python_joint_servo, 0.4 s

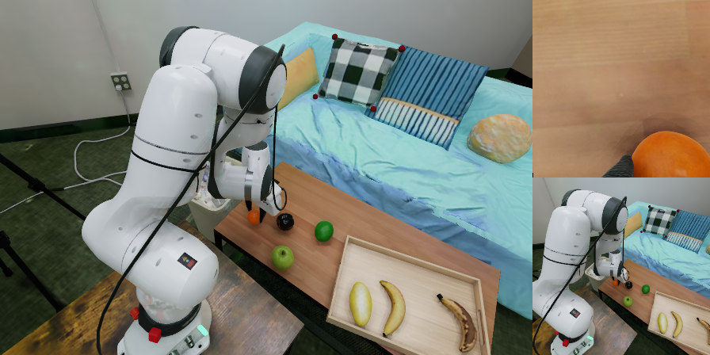R joints 10 32 2 -144 -23 176 81, 410 126 24, 1 0 -100, -1 -100 0, 47. Camera -72 -304 889, 55 44 -71, 65 -76 3
arm.servo_j([0.182, 0.558, 0.032, -2.509, -0.404, 3.078, 1.419])
arm.gripper.move(0.047)

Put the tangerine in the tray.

arm.servo_j([0.031, 0.376, 0.190, -2.578, -0.368, 2.937, 1.375])
arm.gripper.move(0.042)
